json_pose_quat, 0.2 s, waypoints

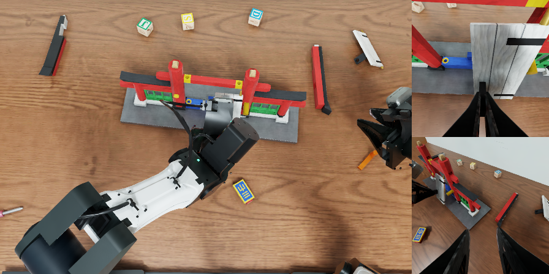R 307 -277 219, 67 56 -49, 64 -77 1, 34. L 339 2 87, 73 -8 -68, -9 -100 2, 8. Camera 31 37 885, 33 -1 -94, 1 -100 1
{"right": {"position": [0.307, -0.277, 0.219], "rotation": [0.169, -0.812, -0.296, -0.474], "gripper": 0.034}, "left": {"position": [0.339, 0.002, 0.087], "rotation": [0.026, 0.916, -0.040, 0.399], "gripper": 0.008}}

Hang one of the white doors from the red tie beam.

{"right": {"rotation": [0.169, -0.811, -0.297, -0.474], "gripper": 0.035}, "left": {"position": [0.349, 0.008, 0.075], "rotation": [0.003, 0.913, -0.037, 0.406], "gripper": 0.000}}
